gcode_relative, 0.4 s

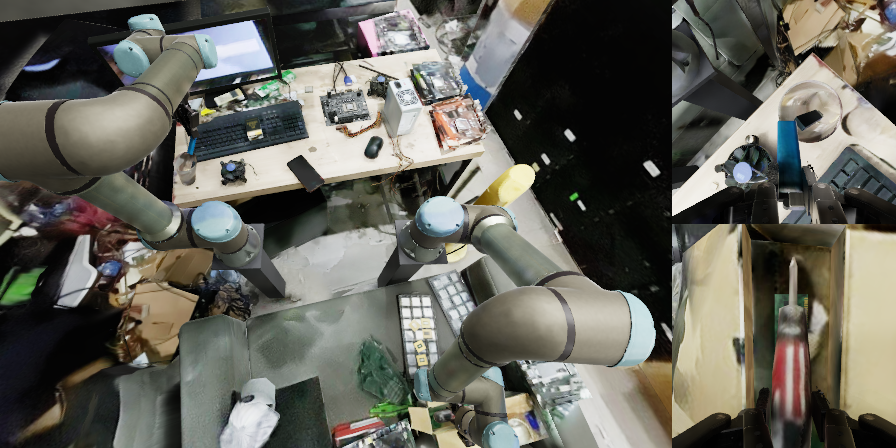R -537 -388 -161, 0 1 -100, -99 -15 0, 38. L 341 446 186, -34 -4 -94, 55 80 -23, 22. Camera -347 -6 991, 40 -2 -92, -3 -100 1

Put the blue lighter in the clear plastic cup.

T1 G91 G1 X0.0 Y0.0 Z0.0 A0.0 B0.0 C0.0 S37.3
T2 G91 G1 X-27.2 Y3.7 Z8.6 A-6.7 B-17.1 C-22.4 S0.0
